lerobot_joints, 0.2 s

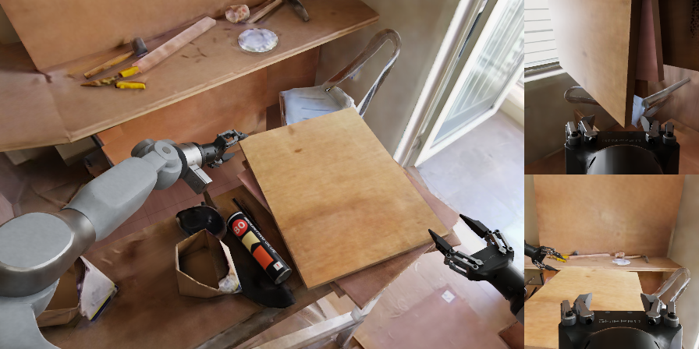R joints -105 58 69 135 39 -29 -24, 421 -323 206, 93 29 -23, 31 -95 6, 73. L joints 158 62 -85 -55 6 -19 -3, 786 61 74, 59 -62 -52, -15 55 -82, 72. Camera 88 78 869, 60 -7 -80, -11 -99 0
{"right_j1.pos": -105.5, "right_j2.pos": 57.7, "right_j3.pos": 69.4, "right_j4.pos": 134.7, "right_j5.pos": 39.1, "right_j6.pos": -29.0, "right_j7.pos": -23.8, "right_grip.pos": 72, "left_j1.pos": 157.8, "left_j2.pos": 61.6, "left_j3.pos": -85.3, "left_j4.pos": -54.8, "left_j5.pos": 6.4, "left_j6.pos": -19.1, "left_j7.pos": -2.9, "left_grip.pos": 70}

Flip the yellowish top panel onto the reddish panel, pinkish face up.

{"right_j1.pos": -109.1, "right_j2.pos": 57.0, "right_j3.pos": 67.1, "right_j4.pos": 135.8, "right_j5.pos": 36.9, "right_j6.pos": -23.3, "right_j7.pos": -21.5, "right_grip.pos": 40, "left_j1.pos": 158.9, "left_j2.pos": 62.6, "left_j3.pos": -85.3, "left_j4.pos": -52.9, "left_j5.pos": 6.7, "left_j6.pos": -19.4, "left_j7.pos": -3.7, "left_grip.pos": 56}
